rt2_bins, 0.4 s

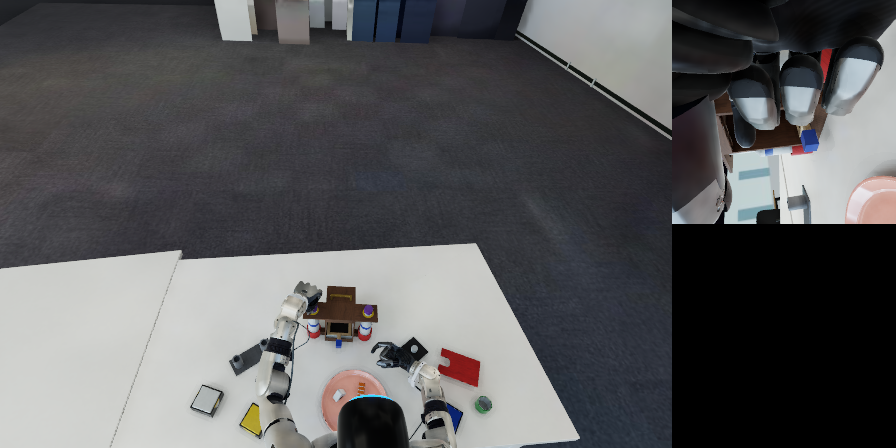R 301 -85 98, -27 95 16, -91 -31 27, 32, tips -13 -75 125, -14 -120 124, -1 -82 78, 13 -84 73, 29 -89 66. L 427 103 164, -9 -28 -95, 95 -32 0, 23, tips 21 73 132, 19 109 132, 20 80 82, 32 83 74, 44 86 63. Camera -127 66 1125, 68 -3 -73, -1 -100 3

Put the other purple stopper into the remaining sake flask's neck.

0 128 128 128 128 128 128 145 128 128 128 128 128 128 128 128 128 128 128 128 128 128 128 129 128 129 128 127 128 157 128 128 128 128 128 128 128 128 128 128 128 128 128 128 128
